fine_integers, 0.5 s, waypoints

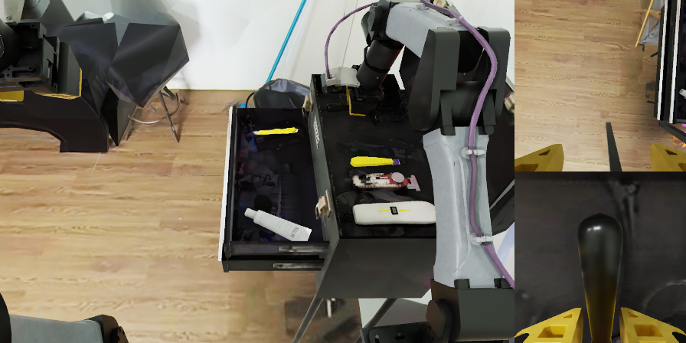R 523 -243 23, 12 14 -98, 99 -9 11, 20. L 276 271 305, 44 -1 -90, -1 -100 0, 52. Camera -79 45 563, 62 -6 -78, -10 -100 0
52325,-24342,2325,-22797,-21045,-2870,1979,27573,27136,30531,30554,-199,7134,5174

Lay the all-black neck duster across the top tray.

52542,-24164,2268,-22765,-21220,-3301,780,27555,27139,30523,30536,-210,7094,5240
